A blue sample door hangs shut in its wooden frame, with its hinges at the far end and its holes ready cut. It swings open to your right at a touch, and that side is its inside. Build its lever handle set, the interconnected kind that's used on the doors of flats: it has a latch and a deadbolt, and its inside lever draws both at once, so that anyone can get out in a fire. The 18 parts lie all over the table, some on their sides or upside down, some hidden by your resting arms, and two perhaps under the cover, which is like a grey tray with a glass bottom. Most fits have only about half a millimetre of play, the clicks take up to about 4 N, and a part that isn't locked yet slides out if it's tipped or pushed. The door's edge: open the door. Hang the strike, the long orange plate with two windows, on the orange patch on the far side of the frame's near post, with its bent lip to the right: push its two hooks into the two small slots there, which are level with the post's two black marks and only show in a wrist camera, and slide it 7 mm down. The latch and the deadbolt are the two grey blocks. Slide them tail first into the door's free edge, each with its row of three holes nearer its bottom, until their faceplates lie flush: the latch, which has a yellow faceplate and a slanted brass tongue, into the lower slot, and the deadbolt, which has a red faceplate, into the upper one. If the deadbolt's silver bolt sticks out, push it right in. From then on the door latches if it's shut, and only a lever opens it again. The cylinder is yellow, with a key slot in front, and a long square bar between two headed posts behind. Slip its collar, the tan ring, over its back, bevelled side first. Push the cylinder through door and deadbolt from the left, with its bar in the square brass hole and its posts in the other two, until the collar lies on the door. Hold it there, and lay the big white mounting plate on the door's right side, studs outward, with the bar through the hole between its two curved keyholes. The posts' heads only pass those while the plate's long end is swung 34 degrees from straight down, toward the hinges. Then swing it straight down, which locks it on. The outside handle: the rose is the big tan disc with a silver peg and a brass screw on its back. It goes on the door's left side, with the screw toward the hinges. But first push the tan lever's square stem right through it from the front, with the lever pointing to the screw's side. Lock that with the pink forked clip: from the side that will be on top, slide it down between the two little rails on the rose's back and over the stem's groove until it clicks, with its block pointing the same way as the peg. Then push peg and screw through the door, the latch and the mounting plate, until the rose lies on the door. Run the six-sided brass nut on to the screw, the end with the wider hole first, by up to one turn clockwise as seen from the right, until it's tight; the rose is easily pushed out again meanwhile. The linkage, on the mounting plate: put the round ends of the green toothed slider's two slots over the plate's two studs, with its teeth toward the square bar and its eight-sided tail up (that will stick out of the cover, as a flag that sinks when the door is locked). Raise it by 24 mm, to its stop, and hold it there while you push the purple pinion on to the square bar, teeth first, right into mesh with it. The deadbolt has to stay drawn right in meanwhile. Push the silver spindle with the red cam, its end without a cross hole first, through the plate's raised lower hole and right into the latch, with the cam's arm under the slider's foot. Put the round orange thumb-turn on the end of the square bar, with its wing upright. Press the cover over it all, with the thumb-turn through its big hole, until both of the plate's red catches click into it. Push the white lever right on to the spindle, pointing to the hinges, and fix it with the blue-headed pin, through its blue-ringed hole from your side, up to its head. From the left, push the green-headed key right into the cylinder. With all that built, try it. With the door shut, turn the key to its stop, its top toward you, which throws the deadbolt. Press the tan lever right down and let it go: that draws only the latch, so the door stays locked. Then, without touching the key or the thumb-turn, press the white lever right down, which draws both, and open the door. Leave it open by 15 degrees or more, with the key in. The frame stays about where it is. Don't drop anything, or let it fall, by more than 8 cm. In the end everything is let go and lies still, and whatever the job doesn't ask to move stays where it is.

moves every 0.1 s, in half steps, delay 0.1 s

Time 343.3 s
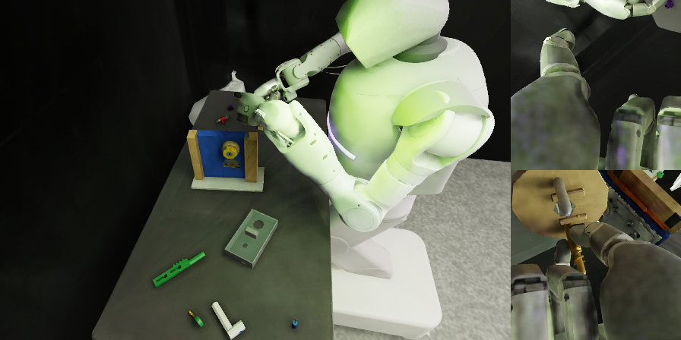C546 R501673488479579443587488451007e602613549 L500630452518552584402511514091e571661372

R501526513522498495496
R498516508513500497496
R498514506515500498496
R501522511521498497496
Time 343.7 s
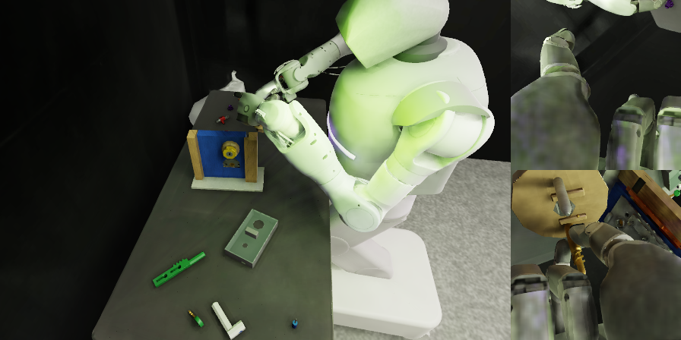C546 R501677490481586452587492451007e601616549 L500630452518552584402511514091e571661372

R501524511522498495496
R500516508513500497496
R498514508515500500496
R499520510521498497496
